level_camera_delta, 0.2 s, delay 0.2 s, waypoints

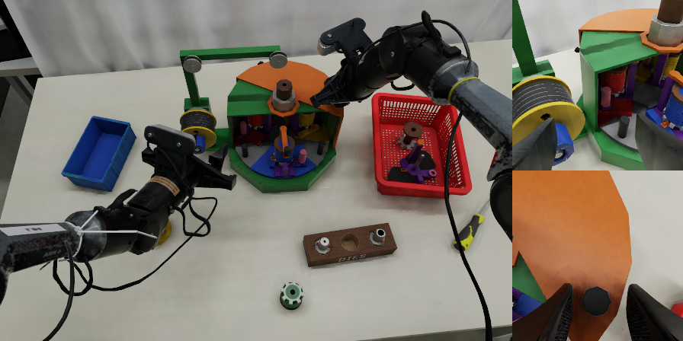R 141 544 488, -23 87 43, 88 -1 48, 36. L -98 561 382, 35 38 85, 93 -3 -37, 53. Camera 716, -2 86 51, 100 2 0

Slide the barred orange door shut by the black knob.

R499499501501500501498 L500500501500500500501
